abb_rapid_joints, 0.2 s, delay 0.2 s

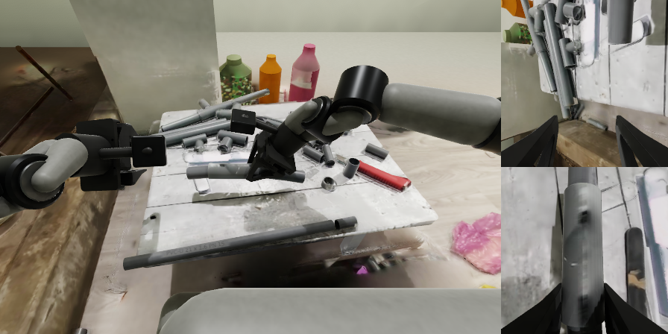R joints -55 44 -60 -125 35 48 -35, 414 54 64, 1 60 -80, 100 -1 0, 32. L joints -91 105 -103 -134 2 7 -15, 385 257 134, 70 -23 -67, -70 -6 -71, 48. Torso joints 0. Base. Camera 64 58 440, 69 0 -72, 0 -100 0
T_ROB_R: MoveAbsJ [-54.6,44.0,-60.0,-125.3,35.0,48.3,-35.3], vmax, fine, tool0;
T_ROB_R: g_MoveTo 32.4;
T_ROB_L: MoveAbsJ [-90.6,104.8,-103.2,-134.1,2.2,7.5,-15.1], vmax, fine, tool0;
T_ROB_L: g_MoveTo 47.9;
Set_torso [0.0];
Set_base [0.0,0.0,0.0];

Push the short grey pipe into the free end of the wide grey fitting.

T_ROB_R: MoveAbsJ [-52.9,43.4,-61.4,-124.1,32.8,46.6,-34.8], vmax, fine, tool0;
T_ROB_R: g_MoveTo 0.0;
T_ROB_L: MoveAbsJ [-92.5,108.5,-101.9,-133.1,2.2,3.9,-18.8], vmax, fine, tool0;
T_ROB_L: g_MoveTo 48.3;
